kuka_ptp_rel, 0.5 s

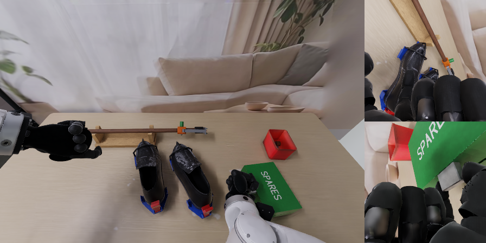R joints -75 -44 22 -115 -117 11 71, 368 -243 72, 10 -61 -79, -99 -11 -3, 28, tips -12 -128 203, 7 -167 203, -4 -124 119, -5 -129 104, 21 -117 96. L joints 17 -4 -8 -116 100 -39 26, 418 280 256, 31 29 -90, 33 -93 -19, 53, tips -32 125 206, -7 185 200, -4 128 108, 4 136 94, 15 128 80. Camera 161 -10 622, 70 1 -72, 0 -100 -1

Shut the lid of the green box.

R: PTP_REL {A1 -0.02, A2 0.36, A3 -0.16, A4 0.11, A5 0.40, A6 0.25, A7 -0.59}
R: GRIP(54.2)
R: SET_thumb({thumb_x -14.5, thumb_y 11.1, thumb_z 2.3})
R: SET_index({index_x -12.8, index_y -18.7, index_z 7.7})
L: GRIP(51.7)
